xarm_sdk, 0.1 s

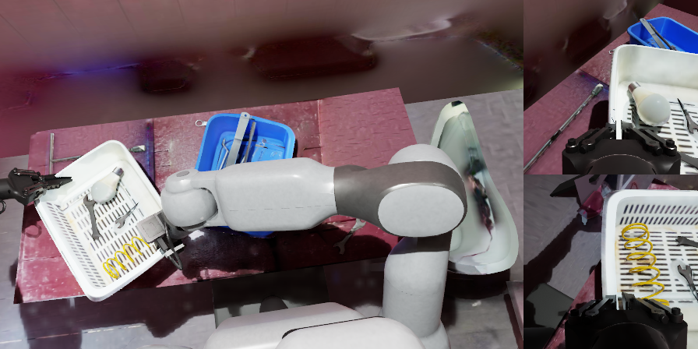R 261 267 150, -17 43 -88, 88 48 6, 12. L 473 490 151, 26 -69 -68, -86 -49 17, 9. Camera 176 30 972, 28 -4 -96, -15 -99 0
right.set_servo_cartesian([261.1, 266.6, 149.5, 176.0, -27.6, 120.4])
right.set_gripper_position(111)
left.set_servo_cartesian([472.7, 489.8, 150.5, 166.0, -45.7, -50.3])
left.set_gripper_position(85)

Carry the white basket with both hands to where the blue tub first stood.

right.set_servo_cartesian([256.0, 271.2, 108.7, 177.1, -28.0, 120.1])
right.set_gripper_position(2)
left.set_servo_cartesian([469.9, 497.4, 111.7, 165.9, -45.6, -50.1])
left.set_gripper_position(5)
